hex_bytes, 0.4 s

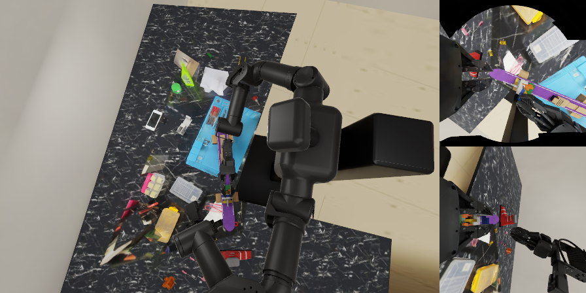R 36 1097 -32, 4 27 -96, -100 -2 -4, 26. L -10 1065 -165, 33 94 3, 84 -31 45, 19. Camera 1259, 0 98 19, 100 0 0

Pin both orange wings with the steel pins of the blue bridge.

7ED7DD7FE85F7F383DD41800800800800800800D1E
